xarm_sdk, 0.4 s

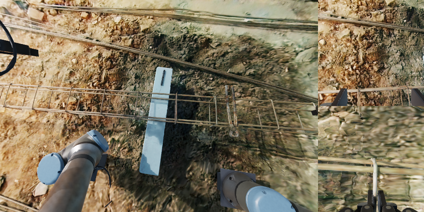R 385 -685 81, -1 0 -100, 11 -99 0, 9. L 373 452 372, 49 -1 -87, -1 -100 0, 87. Camera 142 -47 689, 30 11 -95, 14 -99 -7
right.set_servo_cartesian([384.8, -685.1, 80.7, -180.0, 0.3, 6.2])
right.set_gripper_position(86)
left.set_servo_cartesian([372.7, 452.3, 372.2, 179.8, -29.0, -0.4])
left.set_gripper_position(847)

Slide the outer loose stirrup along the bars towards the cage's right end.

right.set_servo_cartesian([385.5, -690.2, 81.2, -180.0, 0.3, 6.2])
right.set_gripper_position(92)
